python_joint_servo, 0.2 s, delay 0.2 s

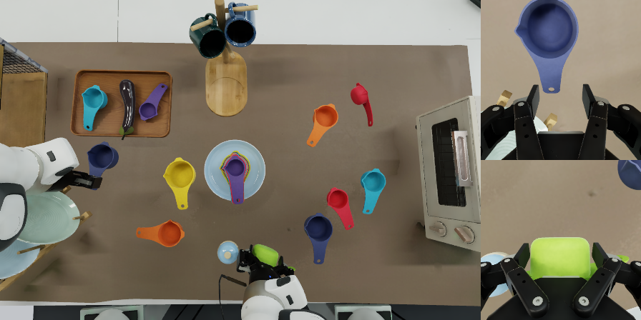R joints 27 -8 29 -152 -29 145 102, 275 -78 31, 32 -12 -94, -36 -93 0, 88. L joints -12 -5 7 -135 0 130 13, 487 404 93, -3 0 -100, -26 -96 1, 55. Camera 461 -5 753, 11 0 -99, 0 -100 0
right.servo_j([0.469, -0.141, 0.512, -2.645, -0.498, 2.524, 1.784])
right.gripper.move(0.088)
left.servo_j([-0.218, -0.096, 0.121, -2.348, 0.003, 2.261, 0.231])
left.gripper.move(0.055)

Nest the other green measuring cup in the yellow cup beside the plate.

right.gripper.move(0.087)
left.servo_j([-0.205, -0.095, 0.140, -2.365, 0.005, 2.295, 0.270])
left.gripper.move(0.054)
